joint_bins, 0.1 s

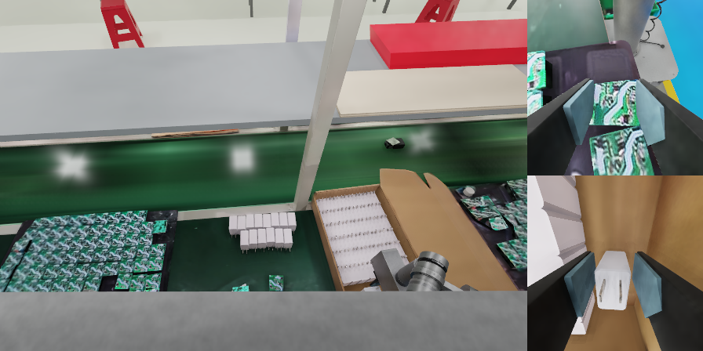R joints 100 -69 35 97 20 -85 -46, 230 -346 54, 0 1 -100, -99 -16 0, 36. L joints -61 -47 119 -100 -69 46 95, 132 376 28, -8 -60 -79, -99 13 0, 38. Torso joints 138. Base. Camera 74 1 851, 59 -1 -81, 0 -100 1

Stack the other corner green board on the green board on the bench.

128 128 128 128 128 128 128 125 128 128 128 128 128 128 128 91 128 128 128 128
